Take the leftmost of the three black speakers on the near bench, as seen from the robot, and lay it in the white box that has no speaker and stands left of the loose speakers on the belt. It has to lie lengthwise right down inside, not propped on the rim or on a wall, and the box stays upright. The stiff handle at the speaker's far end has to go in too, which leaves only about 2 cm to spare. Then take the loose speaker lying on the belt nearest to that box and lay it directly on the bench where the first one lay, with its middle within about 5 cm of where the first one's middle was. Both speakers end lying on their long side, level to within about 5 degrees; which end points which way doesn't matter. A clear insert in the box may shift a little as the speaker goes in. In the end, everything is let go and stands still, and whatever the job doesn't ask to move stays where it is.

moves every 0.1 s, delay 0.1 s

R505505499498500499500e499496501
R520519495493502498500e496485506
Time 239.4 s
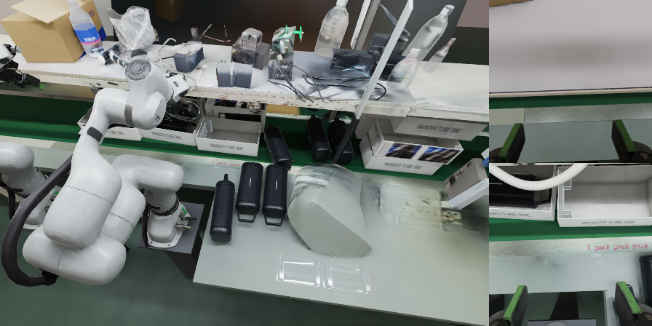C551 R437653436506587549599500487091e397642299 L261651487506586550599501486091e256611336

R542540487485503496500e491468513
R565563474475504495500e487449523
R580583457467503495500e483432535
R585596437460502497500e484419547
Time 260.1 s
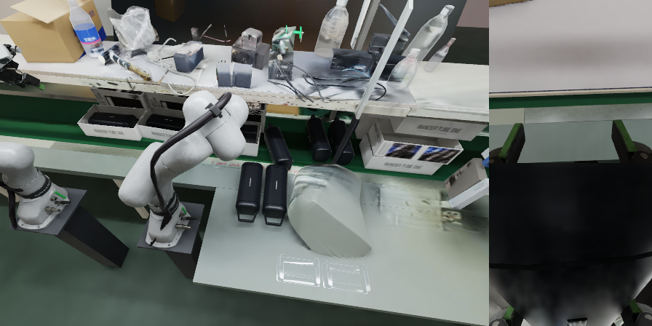C551 R491730497551582525514463592091e477615380 L261651487506586550599501486091e256611336

R495493495510500500500
R494493496510500500500
R493493496510500500500
R492493496510500500500
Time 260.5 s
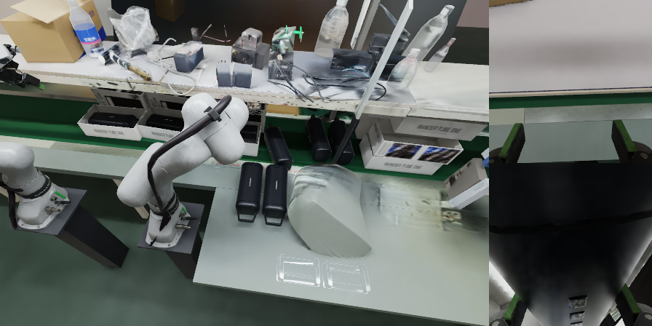C551 R492727496552580530514457589091e477615377 L261651487506586550599501486091e256611336

R492492496510500501500
R492490496510499501500
R492489495510499501500
R493488495510499500500
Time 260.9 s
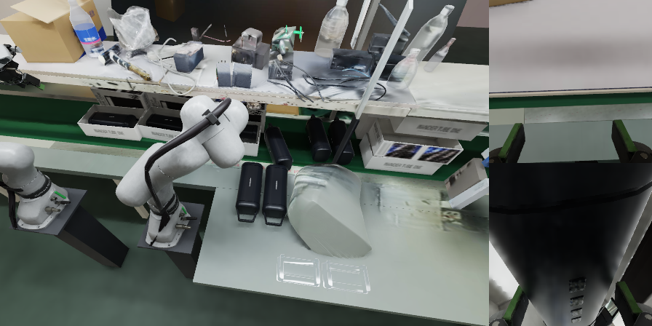C551 R492724496553577536514451586091e477614373 L261651487506586550599501486091e256611336

R492487494510500500500
R492487494510500500500
R492486494510500500500
R492491495507499501500
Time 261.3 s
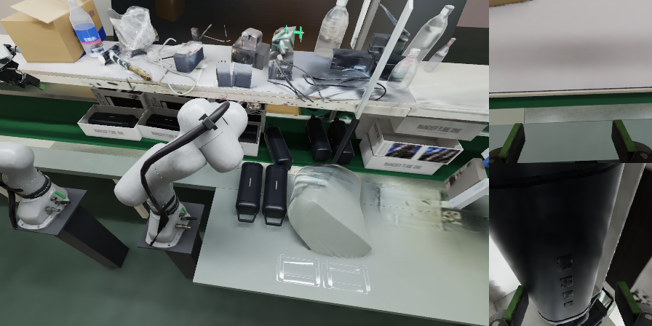C551 R492720495554573541513444582091e476614369 L261651487506586550599501486091e256611336

R492497495505499501500
R492501496504499502500
R491502497503499502500
R492502497503499502500
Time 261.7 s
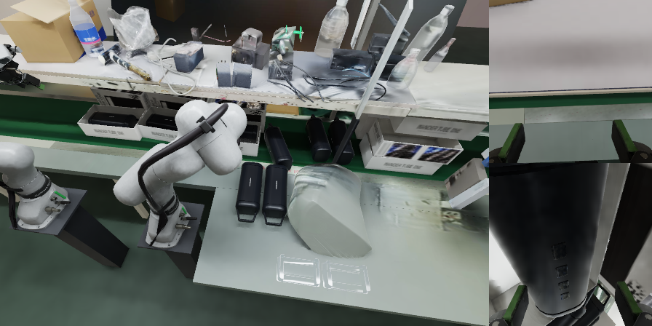C551 R492718495554572544512442580091e475613366 L261651487506586550599501486091e256611336

R492502497503499502500
R494502496
R497502497
R499501498
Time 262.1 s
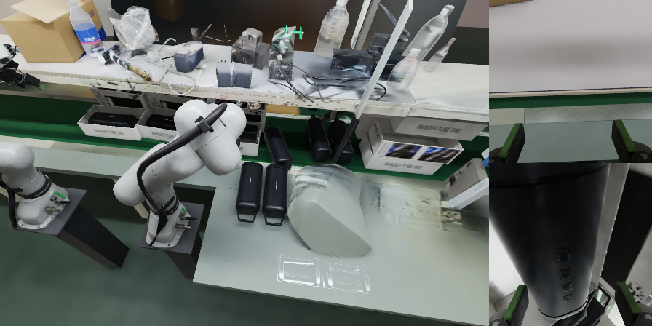C551 R490718494553572546513440579091e474612366 L261651487506586550599501486091e256611336

hold
hold
hold
hold
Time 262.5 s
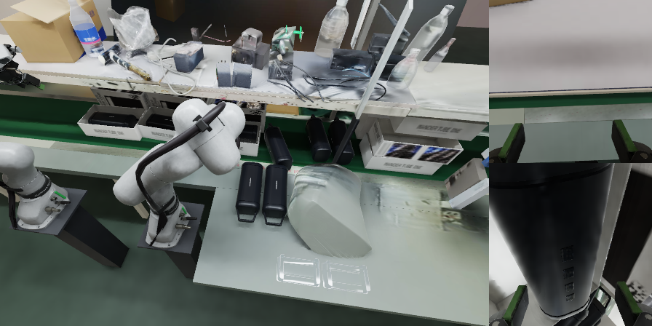C551 R490718494553571546513440579091e474611365 L261651487506586550599501486091e256611336

hold
R499497498501500499500
R499493494502500499500
R498490490503500499500
R499487487504501500500
R499484484504501500500
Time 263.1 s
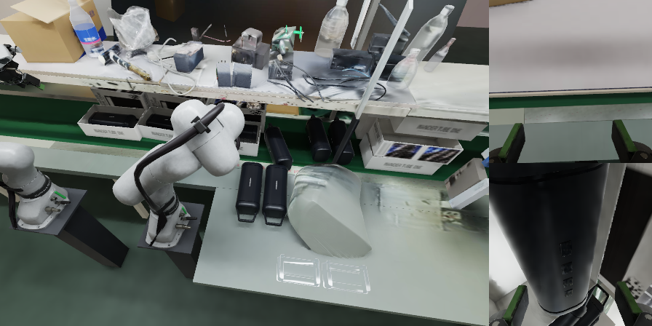C551 R490717493553570547512438578091e473611364 L261651487506586550599501486091e256611336

R500481482505500499500
R502477479505500499500
R503476476505500500500
R511483469504503502500
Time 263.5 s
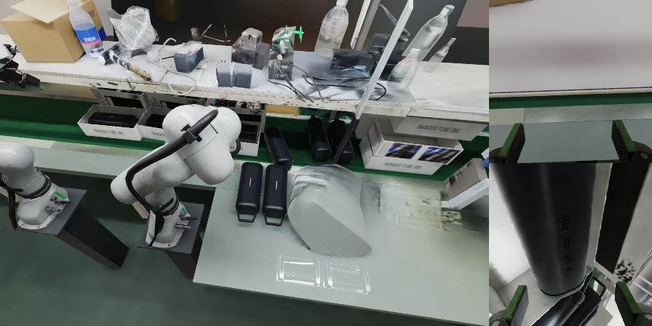C551 R490711488554567551512434574091e469610355 L261651487506586550599501486091e256611336

R518490463503505503500
R518496469502504503500
R520500469501504504500
R521502470501505505500
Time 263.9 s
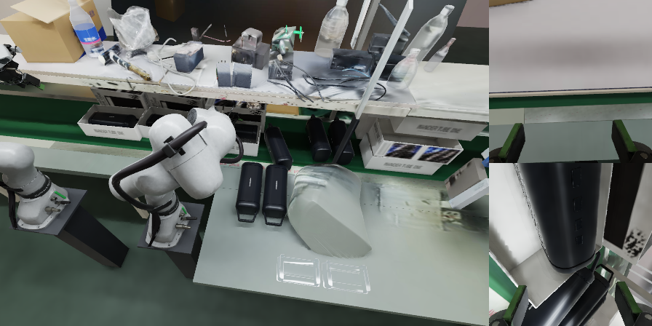C551 R495708479555567550517432572091e463608345 L261651487506586550599501486091e256611336

R524504468501505506500
R527506466502506508500
R529507465502507510500
R529507468503507511500
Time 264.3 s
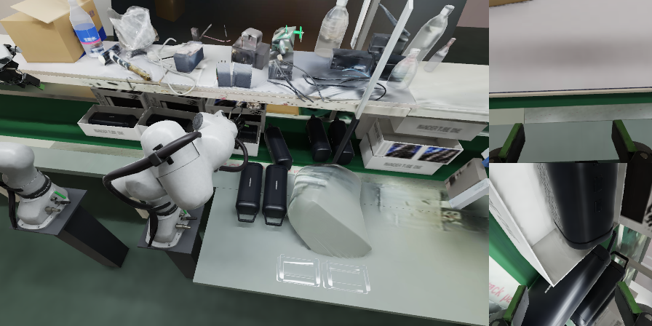C551 R502710469555569547525433570091e459609339 L261651487506586550599501486091e256611336

R531506472504508513500
R533505476505509514500
R534504481507510516500
R534503485508510517500
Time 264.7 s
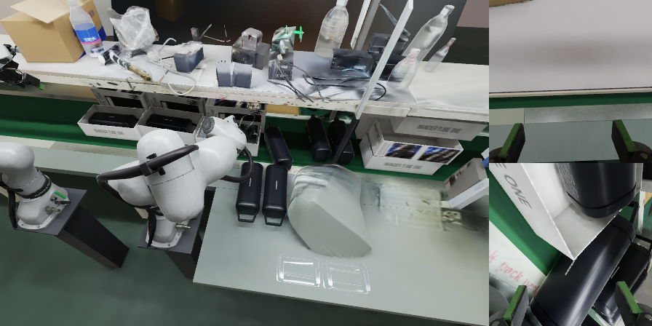C551 R512713457552574543541435564091e456611332 L261651487506586550599501486091e256611336

R535502489509510518500
R536502491510510519500
R536502493510511521500
R536503495511511522500
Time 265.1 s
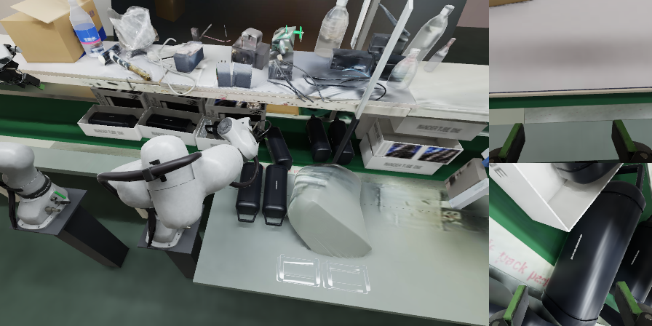C551 R521713451545579542557438554091e456613330 L261651487506586550599501486091e256611336

R533503500510510522500
R529503505509508522500
R523504510508506521500
R519505511507505521500
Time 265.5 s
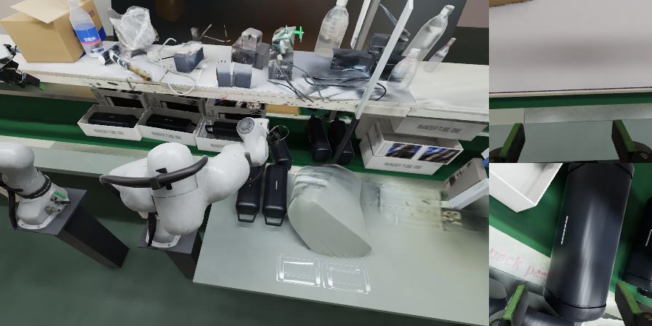C551 R533712447534583543577449538091e458618327 L261651487506586550599501486091e256611336

R515507513506504522500
R514507514506504523500
R512506516506503523500
R511504518506503524500
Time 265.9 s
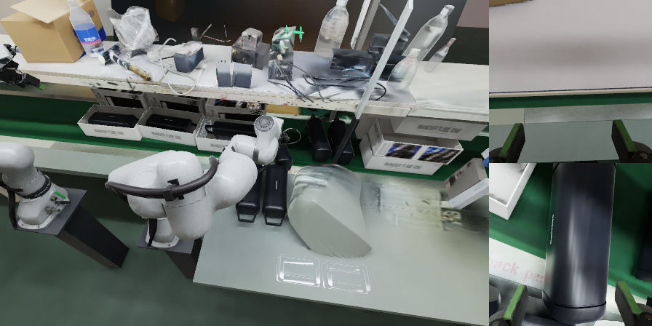C551 R538712448524586544588461529091e462623326 L261651487506586550599501486091e256611336

R510503519506502524500
R509502519507502524500
R508503520507501523500
R507505521507501522500
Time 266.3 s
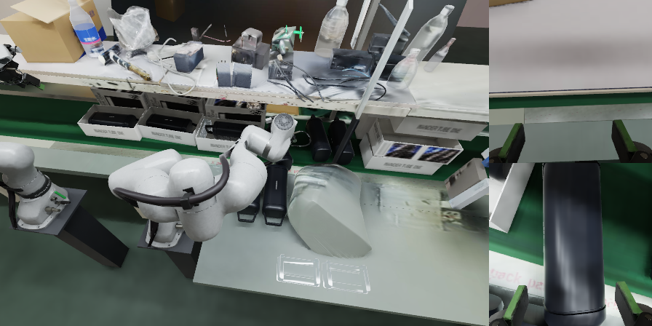C551 R544712450508588547596481519091e469630328 L261651487506586550599501486091e256611336

R503508522506498517500
R499511521506496513500
R496514520505495510500
R494516518505495508500
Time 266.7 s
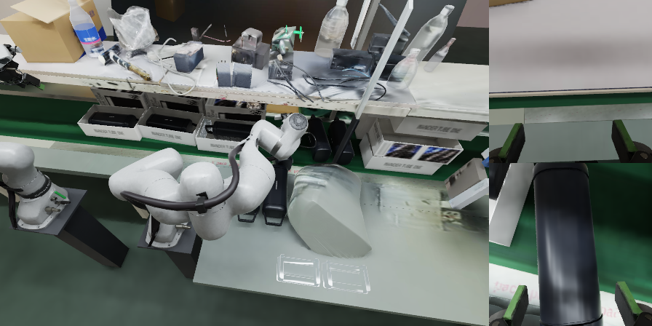C551 R547712454499587550599493515091e474636330 L261651487506586550599501486091e256611336

R493516516504495508500
R493515516504495507500
R493514515503495507500
R493512512503495506500
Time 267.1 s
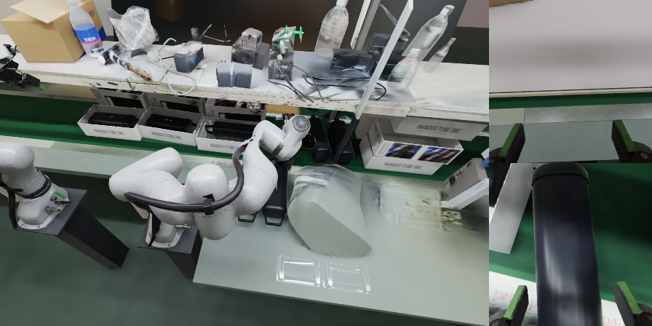C551 R547714456496586552599496514091e476639331 L261651487506586550599501486091e256611336

R493511510503495505500
R493509508502495505500
R492509507502494504500
R492509507502494504500
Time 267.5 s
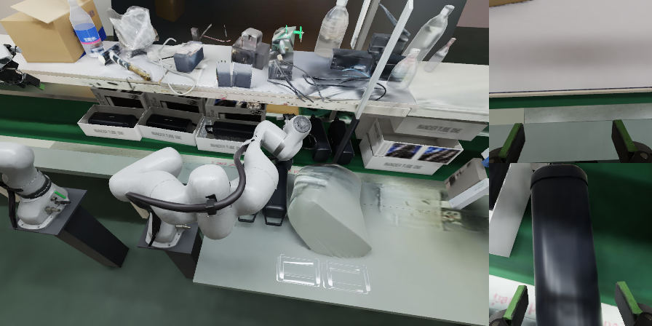C551 R548715457495585552599497514091e477640331 L261651487506586550599501486091e256611336

R492509508502494504500
R494508507502496504500
R496505506502497503500
R498502503
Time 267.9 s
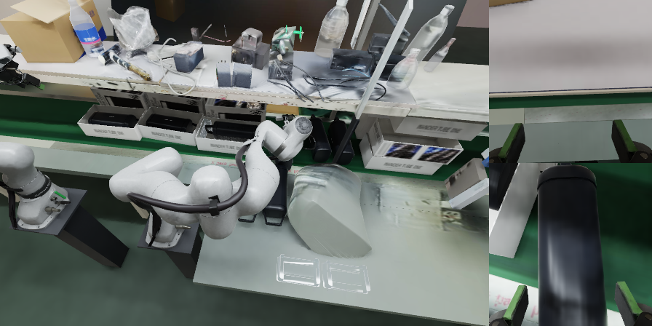C551 R546716459491584553598500518091e478642332 L261651487506586550599501486091e256611336

hold
hold
R500498498
R500498498
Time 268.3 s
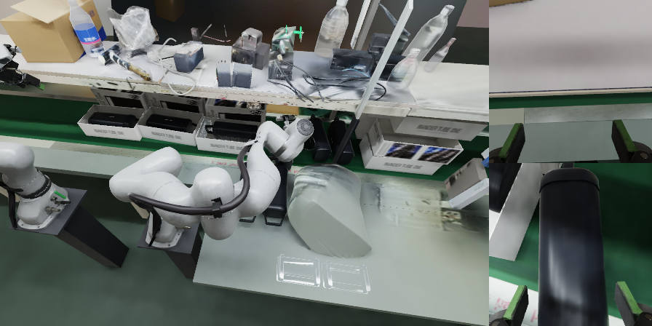C551 R546717460489583554598501519091e479644332 L261651487506586550599501486091e256611336

R500498498
R500498498
R500499498
R499499499
R499499499
R499499499
R499499498
R499499498
R499500498
R499500498
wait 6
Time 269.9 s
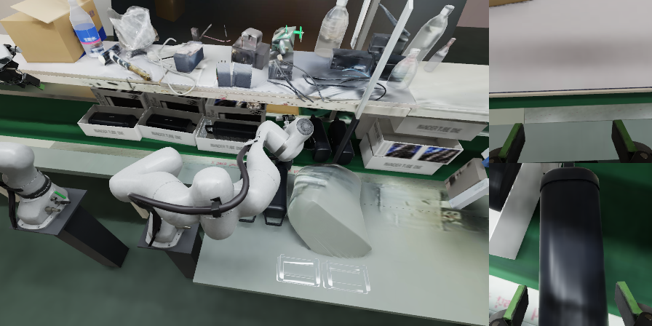C551 R546717459489584554598500519091e479644332 L261651487506586550599501486091e256611336

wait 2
R499507507
R498513513500502500500
R498518516
R500522519
R503521517
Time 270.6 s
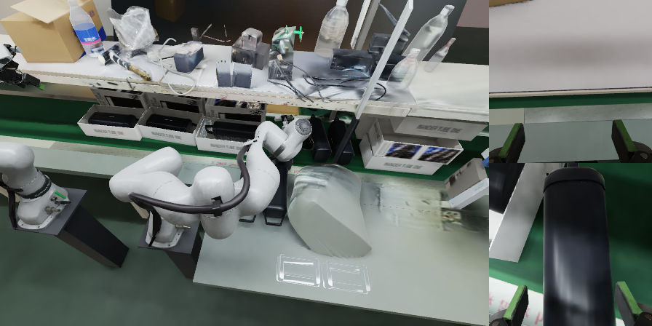C551 R544719461488584553598502519091e479644333 L261651487506586550599501486091e256611336

R504519515
R506516513
R507514513
R506515513
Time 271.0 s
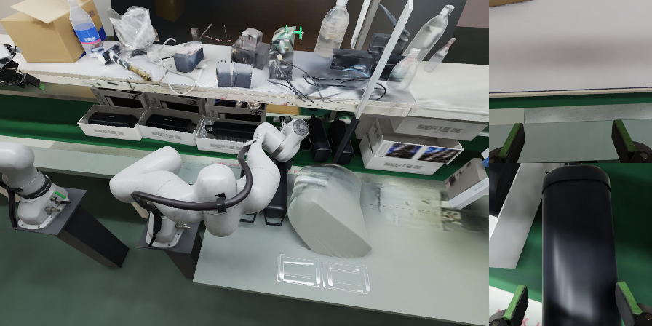C551 R543723463488584553598502519091e481645335 L261651487506586550599501486091e256611336

R505516513
R505517514
R504518514
R503519514
